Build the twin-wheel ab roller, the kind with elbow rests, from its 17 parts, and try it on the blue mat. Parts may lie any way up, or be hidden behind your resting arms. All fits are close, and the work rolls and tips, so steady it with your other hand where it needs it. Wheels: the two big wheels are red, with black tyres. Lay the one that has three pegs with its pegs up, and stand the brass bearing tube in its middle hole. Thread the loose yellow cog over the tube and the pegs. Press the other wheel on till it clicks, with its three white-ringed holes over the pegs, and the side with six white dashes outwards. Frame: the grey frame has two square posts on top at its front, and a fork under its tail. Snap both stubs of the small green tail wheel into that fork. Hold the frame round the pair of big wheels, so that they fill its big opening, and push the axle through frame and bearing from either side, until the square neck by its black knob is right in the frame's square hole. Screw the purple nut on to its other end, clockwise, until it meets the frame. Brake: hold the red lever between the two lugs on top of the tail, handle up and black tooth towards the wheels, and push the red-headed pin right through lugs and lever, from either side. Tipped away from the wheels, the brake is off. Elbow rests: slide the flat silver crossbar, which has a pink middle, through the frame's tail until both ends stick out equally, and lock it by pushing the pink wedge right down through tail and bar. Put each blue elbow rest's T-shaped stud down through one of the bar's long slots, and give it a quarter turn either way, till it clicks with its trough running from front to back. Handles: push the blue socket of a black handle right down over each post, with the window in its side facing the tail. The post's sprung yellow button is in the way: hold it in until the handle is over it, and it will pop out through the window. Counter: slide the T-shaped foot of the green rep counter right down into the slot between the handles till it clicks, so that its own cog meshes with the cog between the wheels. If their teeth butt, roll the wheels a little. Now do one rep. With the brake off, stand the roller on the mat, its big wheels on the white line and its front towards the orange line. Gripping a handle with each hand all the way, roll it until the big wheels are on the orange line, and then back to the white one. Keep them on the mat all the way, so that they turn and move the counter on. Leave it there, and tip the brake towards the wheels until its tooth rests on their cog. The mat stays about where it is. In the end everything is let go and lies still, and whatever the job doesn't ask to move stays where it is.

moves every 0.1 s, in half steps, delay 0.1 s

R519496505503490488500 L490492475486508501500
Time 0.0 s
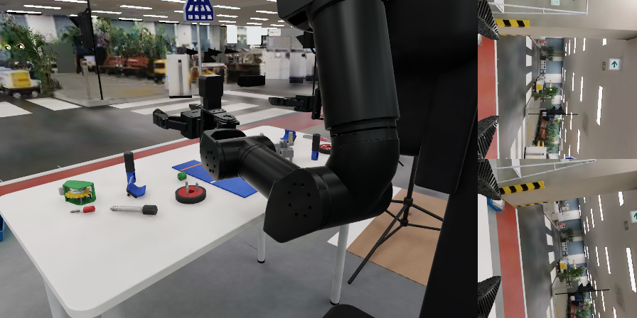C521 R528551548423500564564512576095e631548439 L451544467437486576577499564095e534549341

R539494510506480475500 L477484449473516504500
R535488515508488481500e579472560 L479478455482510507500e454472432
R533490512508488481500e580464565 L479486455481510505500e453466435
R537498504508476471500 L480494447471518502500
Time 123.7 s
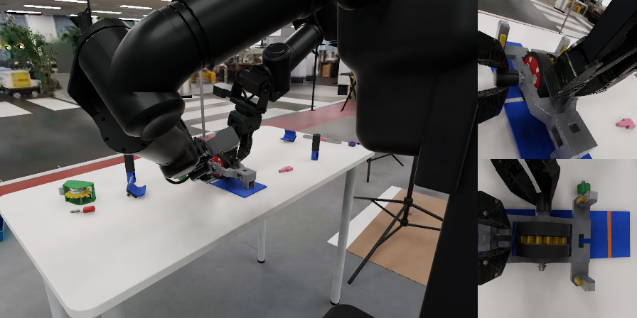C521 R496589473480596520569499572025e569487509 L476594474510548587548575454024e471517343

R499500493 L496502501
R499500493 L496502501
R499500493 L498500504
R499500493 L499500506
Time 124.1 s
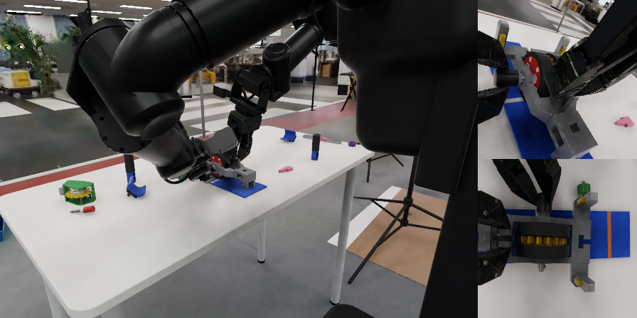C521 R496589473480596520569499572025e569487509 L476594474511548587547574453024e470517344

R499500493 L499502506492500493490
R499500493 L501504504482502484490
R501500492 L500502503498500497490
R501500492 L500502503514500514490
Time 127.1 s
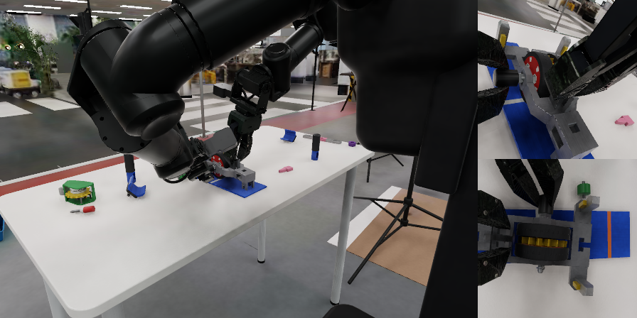C521 R496589473480596520569499572026e569487509 L476594475514547587545575452024e470517345

R499500493 L496502501
R501500494 L497502502
R501500494 L498500507
R501500494 L498502507492498493490
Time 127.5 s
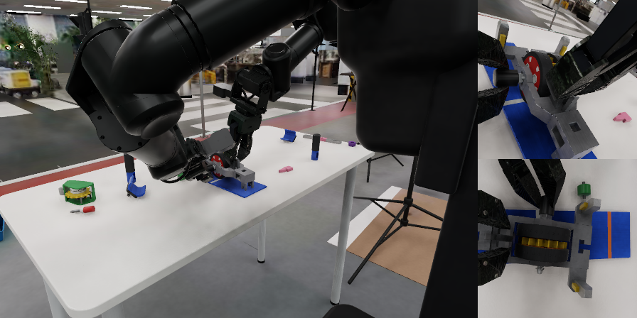C521 R496589473480596520569499573026e569487509 L476594475516547587544576451024e470517346

R501500494 L498504504486498488490
R501500494 L498504504483500485490
R501500494 L500504503483500485490
R501500494 L498504501499500498490
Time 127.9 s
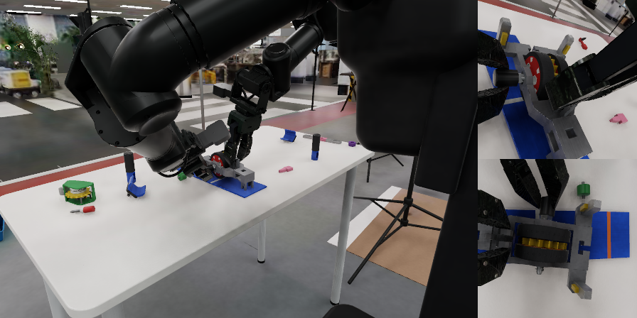C521 R496589473480596520569499573026e569487509 L476594476520554582550566444024e469516348

R501500494 L498504501512498511490
R502500493 L499504498516498513490
R502500493 L500504497516498513490
R502500493 L502504496516498513490
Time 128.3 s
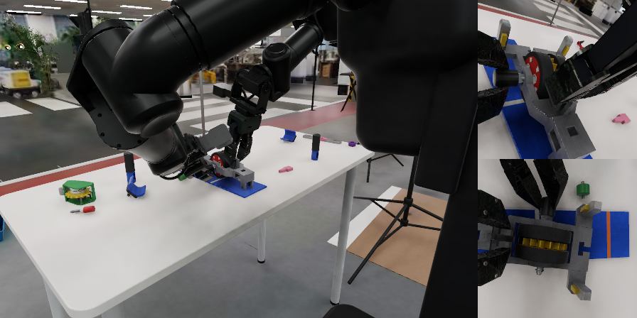C521 R496589473480596520569499572026e569487509 L476594476517549586545574449024e470517347

R502500493 L501504494516498513490
R502500493 L502502493514498514490
R501500494 L502502496514498514490
R501500494 L502502496501500502490
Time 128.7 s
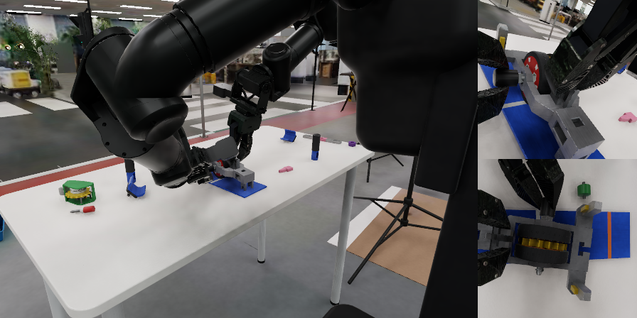C521 R496589473480596520569499573026e569487509 L476594476511540591537583459024e471518346

L502504496488500489490
L500500497483500485490
L500500497483500485490
L499500498483502485490
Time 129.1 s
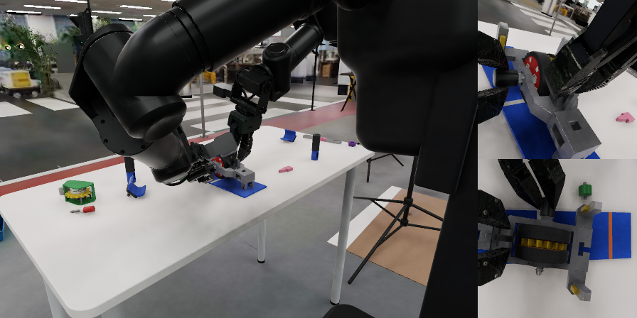C521 R496589473480596520569499573026e569487509 L476594476514545588542578453024e470518346

L499500498483500485490
L498500501483500485490
L498498501483500485490
L495498504499500498490
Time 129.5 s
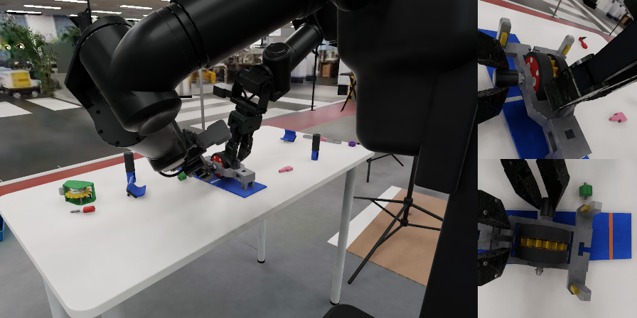C521 R496589472480596520568499573026e569487508 L476594475520554582550566444024e469516347

L494498505513498510490
L495498504518498513490
L495500504517498515490
L500500503509498508490e511514494
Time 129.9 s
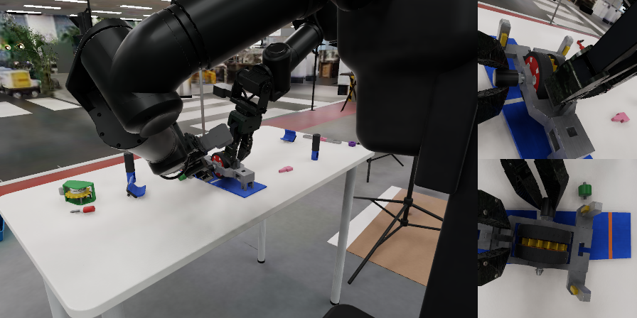C521 R496589473480596520569499573027e569487508 L476594476517549585545573449024e470517347

L505502503e509512495
L504502505
L502502503
L504500502
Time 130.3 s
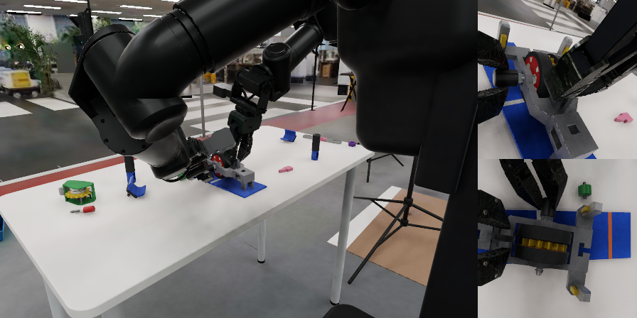C521 R496589473480596520569499573027e569487508 L476594476515548587544575451024e471518346

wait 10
L495502497
L487502490
L480502485
L473502483
L468504482
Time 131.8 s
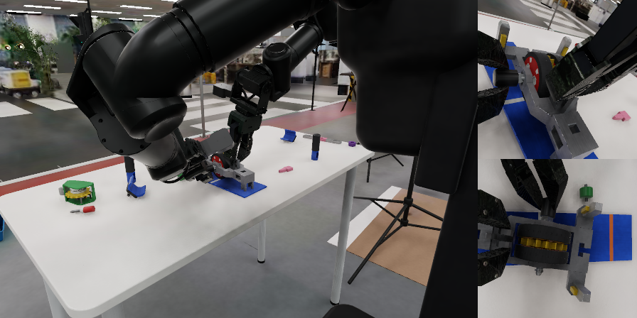C521 R496589472480596519568500573027e569487508 L476594475517547587544575451024e471518346

R501500507 L462504481
R502500509 L457504481
R503502510 L453504479498494504490
R503502510 L453504479498494504490
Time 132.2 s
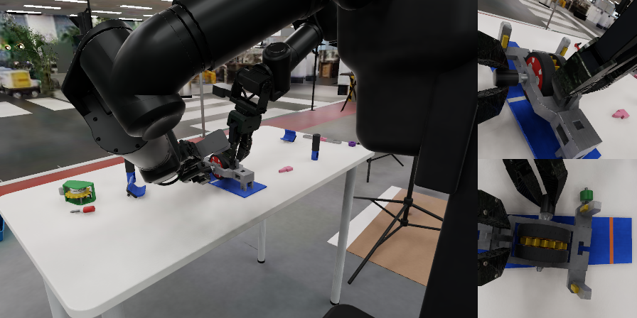C521 R496589471479596519568500573026e568487508 L474594472518546587544575451024e470517345

R503502508 L451506477498494504490
R502502506 L453506479
L455504479
L455504479
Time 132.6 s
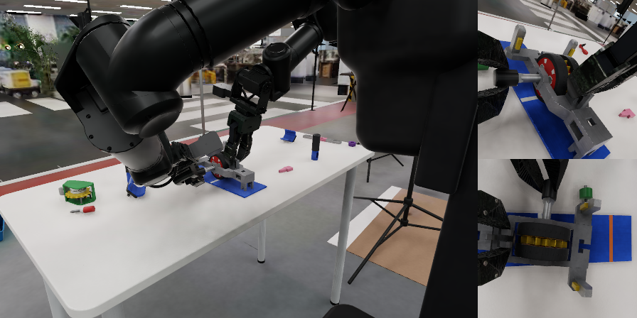C521 R496589472480596519568500573026e569487508 L470595469517547587544575451024e470516343

L455504479
L457504481
L457502481
L459502481
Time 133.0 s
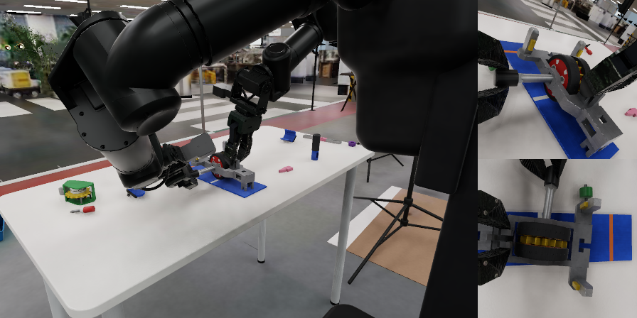C521 R496589472480596519568500573026e569487508 L465595466517547587544575451024e470515343

L463502483
L467500488
L465500485
L461502483
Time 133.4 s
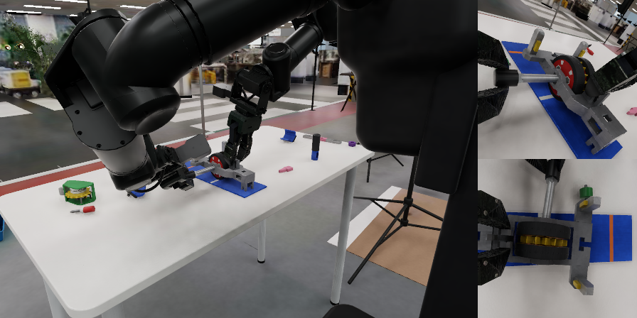C521 R496589472480596519568500573025e569487508 L463595464518547587544575451024e470515342

L458502482
L459504484498494504490
L460504486498494504490
R502500503 L460504488498494504490
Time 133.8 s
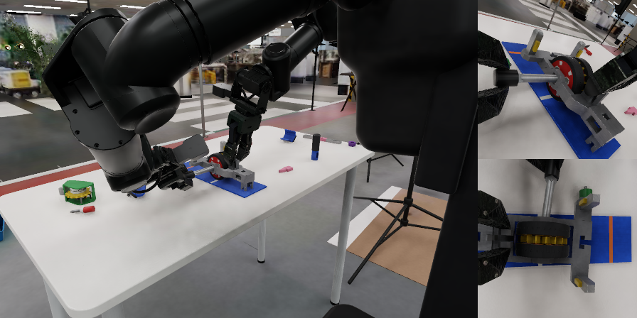C521 R496589471479596519568500573025e568487508 L463595463519546587544575451024e469514342

R504500505 L460506488497492505490
R504502505 L461506490497492505490
R505502503 L463506489497492505490
R505502503 L463506489497494505490
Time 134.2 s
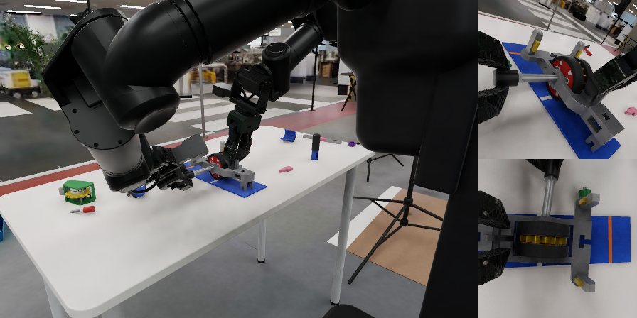C521 R495589471479596519568500573025e568487508 L463595463519546587544575451024e469514343

R505502503 L463506489498494504490
R505502503 L463506489498492504490
R505502503 L463506489497492505490
R505502503 L463506489497492505490
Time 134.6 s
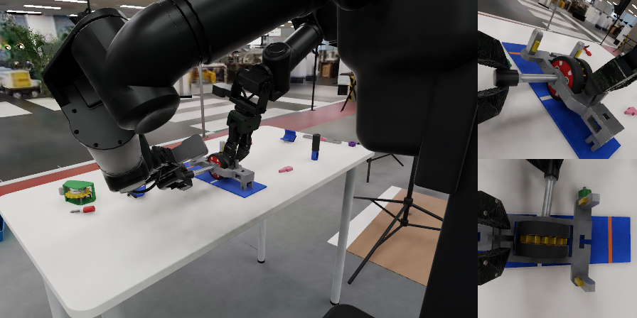C521 R495589471479596519568501573025e568487508 L463594463519546587544575451024e469514343

R505502503 L463506489497494505490
R505502503 L463506489498494504490
R505502503 L463506489498492504490
R505502503 L463508489497492505490
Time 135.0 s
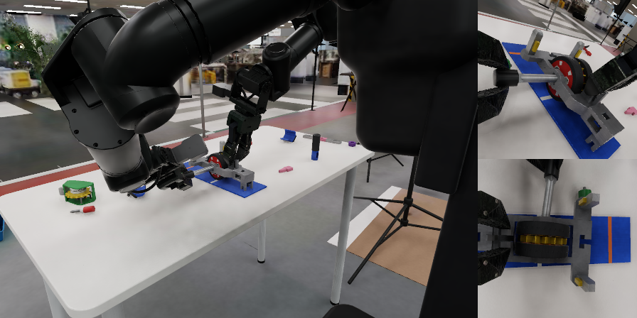C521 R495589471479596519568501573025e568487508 L463594463519546587544575451024e469514343

R505502503 L463508489497492505490
R505502503 L463506489495494504490
R507502502 L463506489495494504490
R505502503 L463506489498492504490
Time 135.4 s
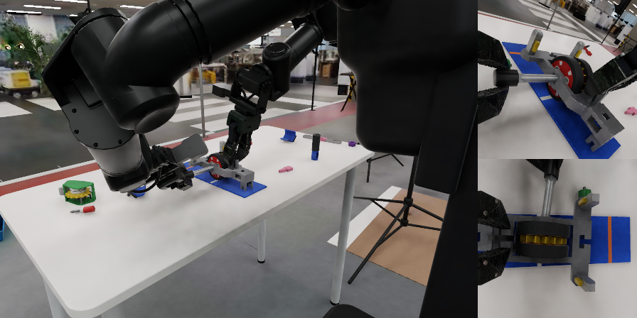C521 R495589472479596519568501573025e568487508 L463594463519546587544575450024e469514343

R505502503 L463506489498492504490
R507502502 L463506489498492504490
R507502502 L463506489497492505490
R505502503 L463506489497492505490
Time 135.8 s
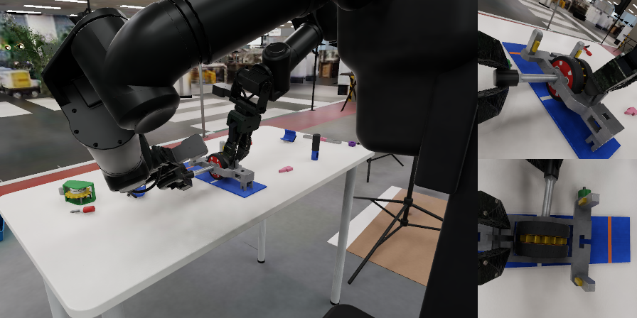C521 R495589472479596519568501573025e568487508 L463594463519546587544575451024e469514343

R507502502 L463506489497494505490
R507502502 L463508489498494504490
R507502502 L463508489498494504490
R505502503 L463506489497492505490
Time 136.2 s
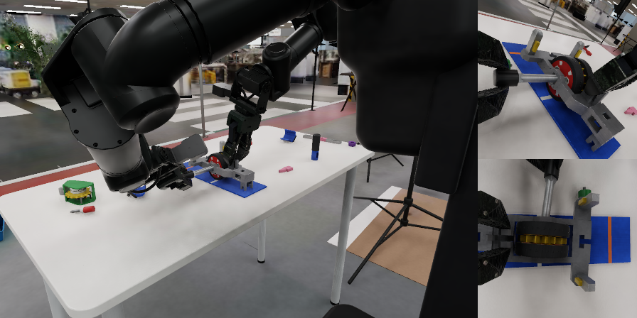C521 R495589471479596519568501573025e568487508 L462595463519546587544575451024e469514343

R505502503 L463506489497492505490
R505502503 L463506489497492505490
R507502502 L464506487498492504490
R507502502 L464506487498492504490
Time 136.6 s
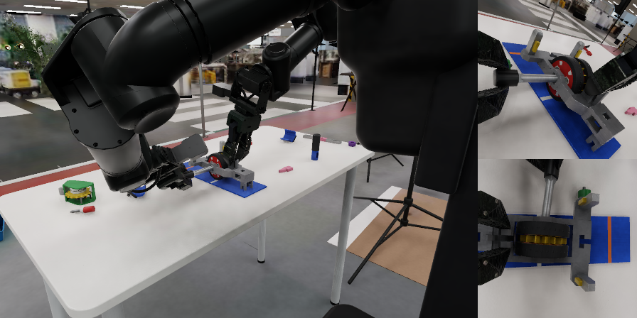C521 R495589472479596519568501573025e568487508 L462594463519546587544575451024e469514343

R507502502 L463506489498494504490
R507502502 L463506489497494505490
R505502503 L464506490497492505490
R505502503 L464506490497492505490
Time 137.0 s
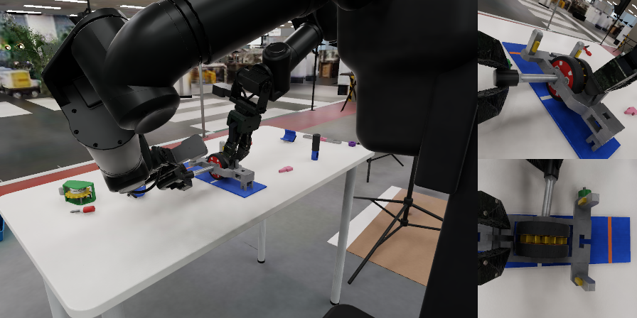C521 R495589471479596519568501573025e568487508 L463595463519546587544575451024e469514343

R505502503 L463506489498494504490
R507502502 L463506489498494504490
R505502503 L463506489497492505490
R505502503 L464506490497492505490
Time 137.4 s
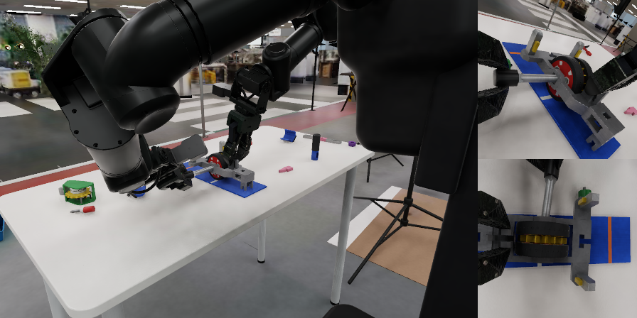C521 R495589471479596519568501573025e568487508 L462595463519546587544575451024e469514343

R505502503 L464506490497492505490
R507502502 L463506489498494504490
R507502502 L464506487498494504490
R505502503 L464506490497492505490
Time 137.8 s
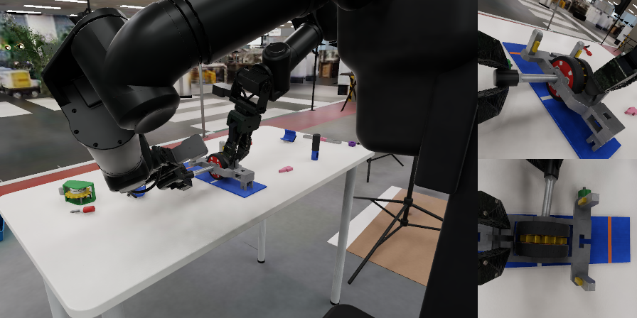C521 R495589471479596519568501573025e568487508 L462595463519546587544575451024e469514343

R505502503 L464506490497492505490
R505502503 L466506489498494504490
R507502502 L464506487498494504490
R507502502 L464506490497494505490
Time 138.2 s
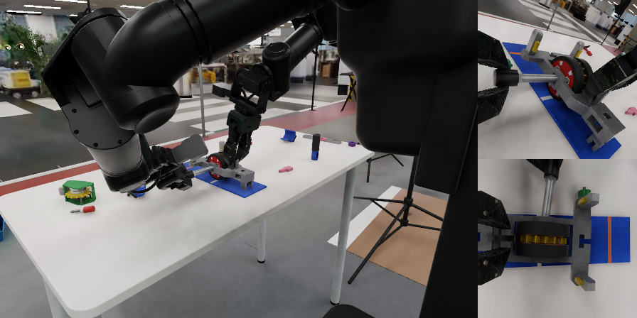C521 R495589472479596519568501573025e568487508 L462595463519546587544575451024e469514342

R505502503 L464506490497492505490
R505502503 L464506490497492505490
R507502502 L464506487498494504490
R507502502 L464506487498494504490
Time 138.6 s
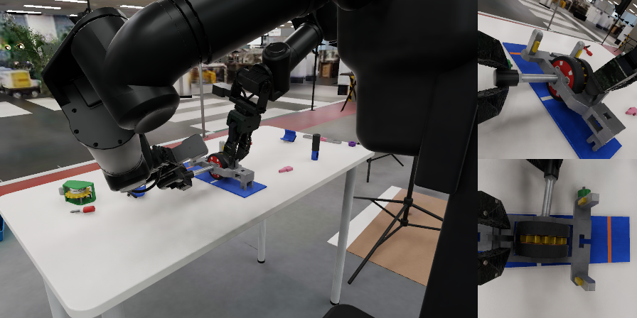C521 R495589472479596519568500573025e568487508 L462595463519546587543575451024e469514342

R505502503 L464506490498492504490
R505502503 L464506490497492505490
R505502503 L464506490497492505490
R507502502 L466506489497494502490
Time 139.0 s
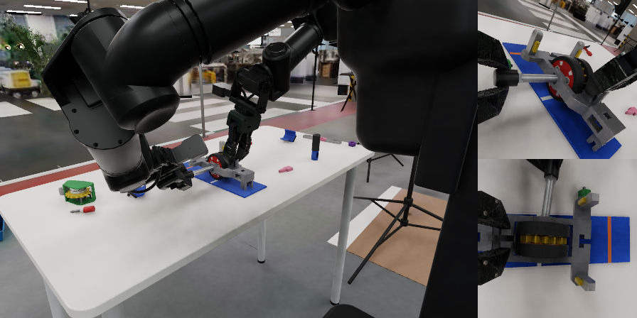C521 R495589472479596519568500573025e568487508 L462595463519546587543575451024e469514343

R507502502 L466506489497494502490
R505502503 L464506490498492504490
R505504503 L464506490497492505490
R505504503 L464506490497492505490
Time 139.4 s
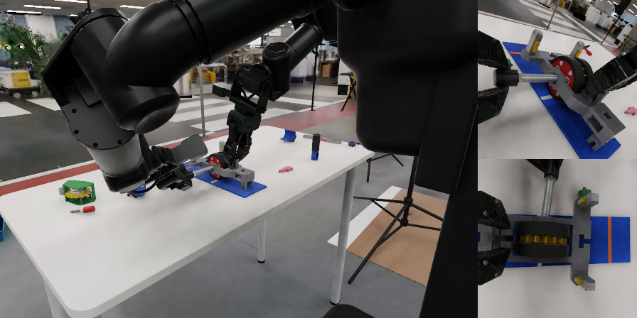C521 R495589472479596519568500573025e568487508 L462595463519546587544575451024e469514343

R507502502 L466506489498494504490
R507502502 L466506489498494504490
R505502503 L464506490498494504490
R505502503 L464506490497494505490
